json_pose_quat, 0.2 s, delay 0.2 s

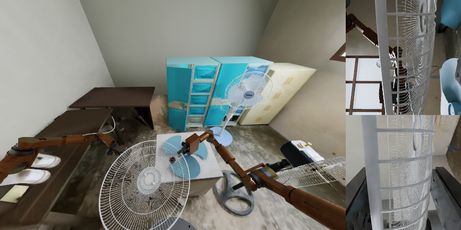R 518 -42 867, -55 83 -9, 2 -9 -100, 29. L 525 332 863, -56 -83 1, 0 -1 -100, 60. Base. Camera 207 -1 1459, 76 0 -65, 0 -100 0
{"right": {"position": [0.518, -0.042, 0.867], "rotation": [0.643, -0.710, -0.201, 0.203], "gripper": 0.029}, "left": {"position": [0.525, 0.332, 0.863], "rotation": [0.209, -0.209, -0.673, 0.678], "gripper": 0.060}, "base": [0.000, 0.000, 0.000]}

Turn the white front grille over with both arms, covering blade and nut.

{"right": {"gripper": 0.019}, "left": {"position": [0.515, 0.318, 0.863], "gripper": 0.020}}
